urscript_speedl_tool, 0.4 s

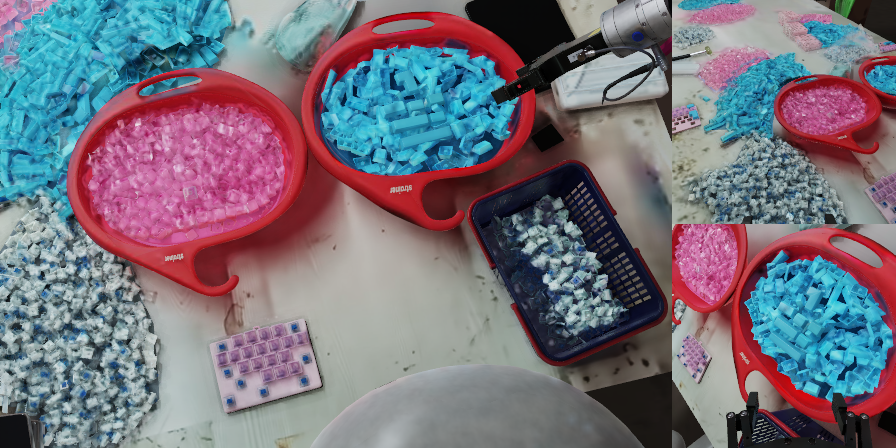R 228 861 445, -64 77 -4, 56 50 66, 69. L -403 804 32, 13 60 79, 99 -2 -15, 69. Camera 1072, 0 96 29, 100 0 0

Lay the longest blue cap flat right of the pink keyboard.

speedl(in_tool([0.014, -0.037, 0.085, -0.06, -0.21, -0.36]), a=5) # right
rq_move(0) # right
speedl(in_tool([0.000, 0.000, 0.000, 0.00, 0.00, 0.00]), a=5) # left
rq_move(0) # left
